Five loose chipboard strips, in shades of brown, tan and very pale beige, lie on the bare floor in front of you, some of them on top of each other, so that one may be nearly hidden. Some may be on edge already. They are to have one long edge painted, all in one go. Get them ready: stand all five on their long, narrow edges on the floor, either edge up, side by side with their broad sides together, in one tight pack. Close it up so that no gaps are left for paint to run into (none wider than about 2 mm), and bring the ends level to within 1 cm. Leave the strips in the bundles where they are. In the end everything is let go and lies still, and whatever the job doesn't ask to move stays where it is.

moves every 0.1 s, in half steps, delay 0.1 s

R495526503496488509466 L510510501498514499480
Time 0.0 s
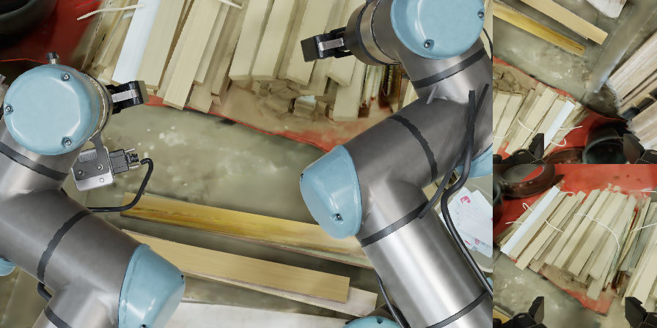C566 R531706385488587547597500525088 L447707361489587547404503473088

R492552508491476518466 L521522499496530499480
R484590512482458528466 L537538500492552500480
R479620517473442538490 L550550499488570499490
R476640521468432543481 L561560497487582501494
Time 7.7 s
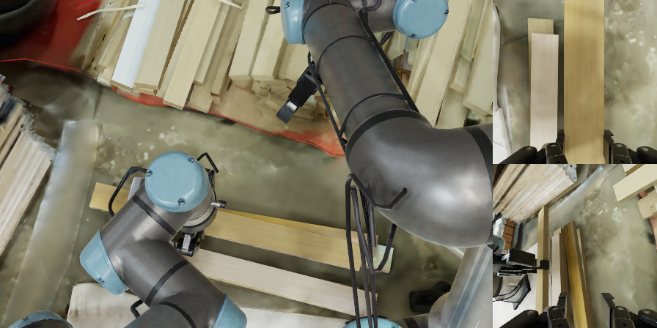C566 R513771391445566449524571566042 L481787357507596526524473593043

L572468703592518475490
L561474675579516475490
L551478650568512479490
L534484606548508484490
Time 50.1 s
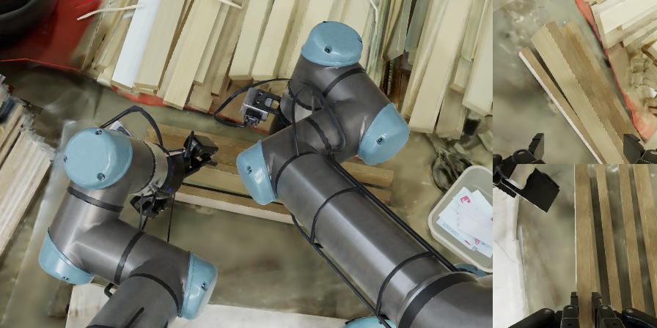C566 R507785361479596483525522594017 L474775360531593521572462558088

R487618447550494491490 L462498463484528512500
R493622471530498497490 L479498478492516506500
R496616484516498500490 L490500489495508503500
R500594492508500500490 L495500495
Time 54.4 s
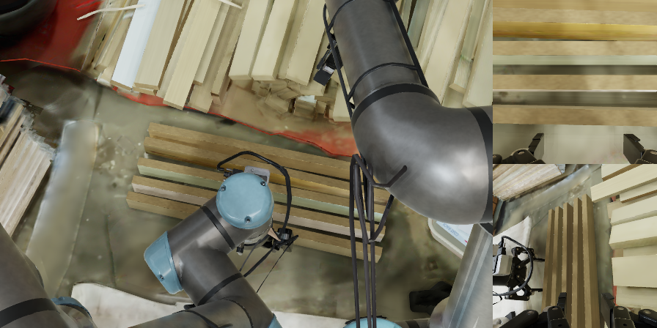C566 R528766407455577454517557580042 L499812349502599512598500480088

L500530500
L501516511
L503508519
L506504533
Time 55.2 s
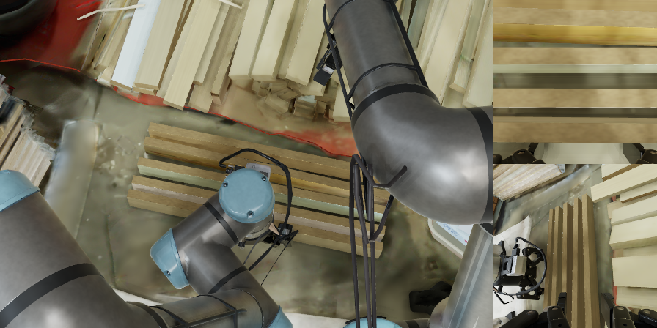C566 R528766407456577454517557580042 L499816354502599512598500480088

L514498557
L514498557
L513498559
L513498559
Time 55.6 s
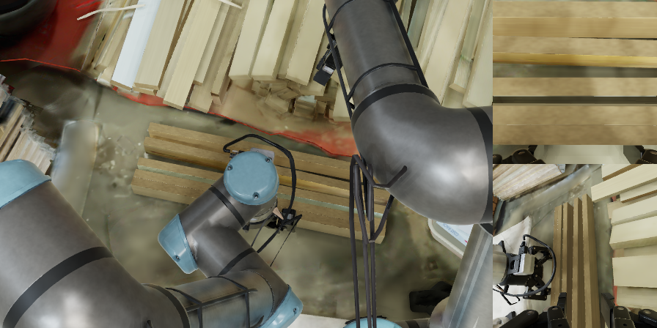C566 R528766407456577454517557580042 L501816361502599512598500480088

L513498559
L514498557
L512498557
L511498551
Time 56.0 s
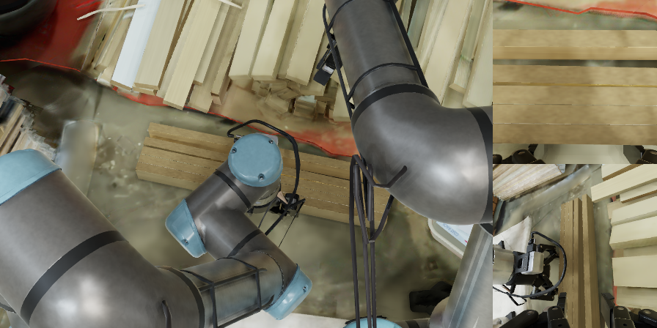C566 R528766407456577454517557580042 L502816368502599512598500480088

L509500544
L506500531
L505500520
L500478500
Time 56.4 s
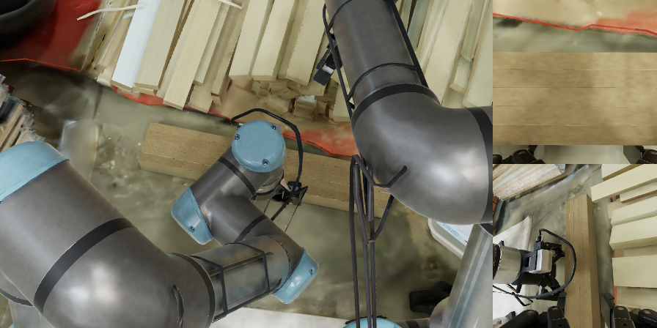C566 R528766407456577454517557580042 L503816372502599512598500480088

L498456485
L497404481
L497358481
L497320487
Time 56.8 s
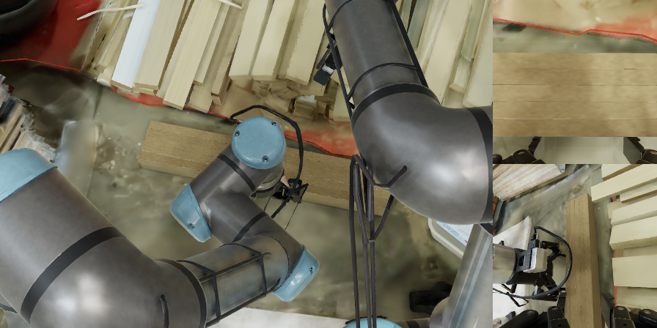C566 R528766407456577454517557580042 L503809371502599512598500480088

L501292496
L501280498
L500274500
L500298500
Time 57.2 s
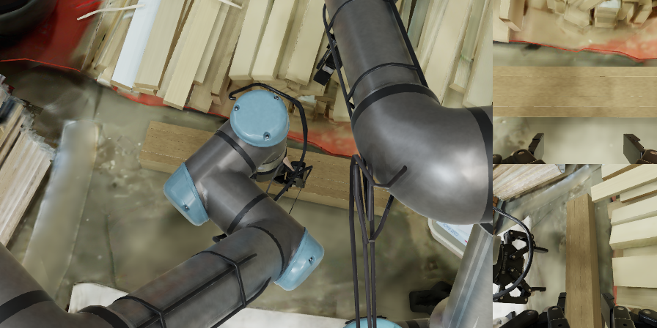C566 R528766407456577454517557580042 L503785370502599512598500480088

L500324500
L500376500
L500420500
L500454500
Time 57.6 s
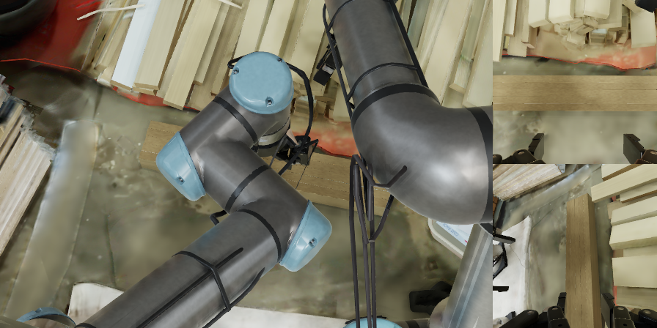C566 R528766407456577454517557580042 L503766370502599512598500480088

L500476500
L500488500
hold
hold
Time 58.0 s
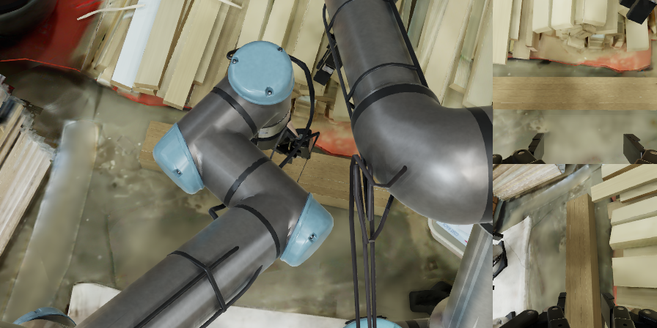C566 R528766407456577454517557580042 L503763370502599512598500480088

L500506500
L500508500
L500508500
L500508500
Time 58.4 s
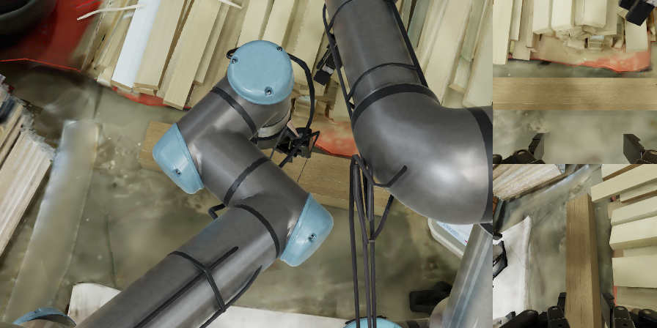C566 R528766407456577454517557580042 L503762370503599512598500480088

L500506500
hold
hold
hold
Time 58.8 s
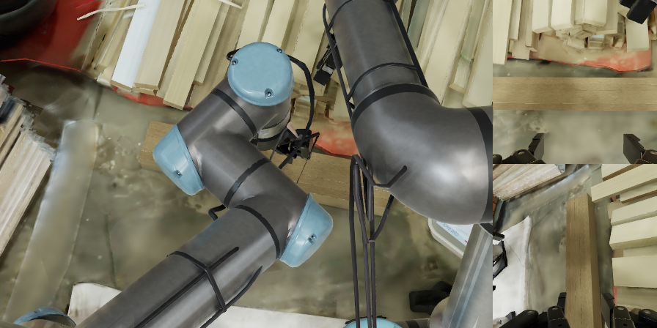C566 R528766407456577454517557580042 L503763370503599512598500480088

hold
hold
hold
hold
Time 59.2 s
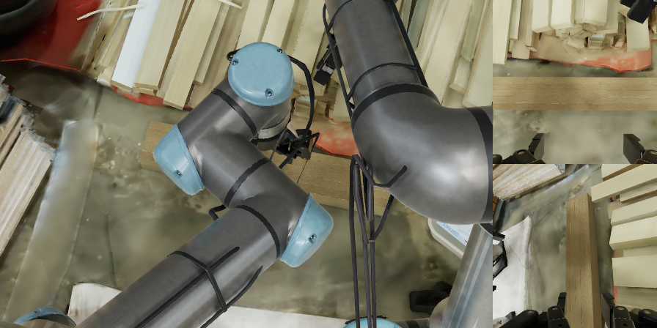C566 R528766407456577454517557580042 L503764370502599512598500480088

hold
hold
hold
hold
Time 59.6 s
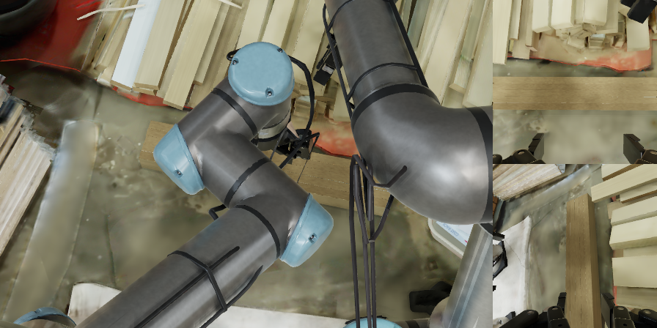C566 R528766407456577454517557580042 L503763370502599512598500480088

hold
hold
hold
hold
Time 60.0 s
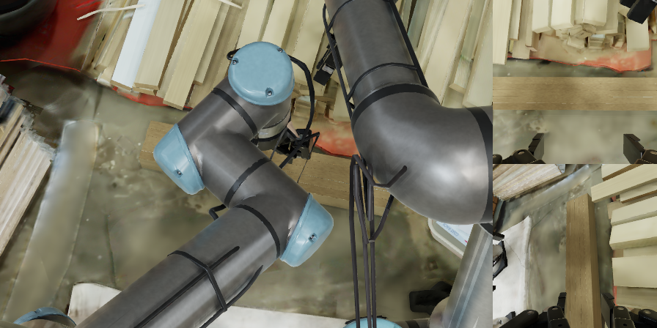C566 R528766407456577454517557580042 L503763370502599512598500480088

done
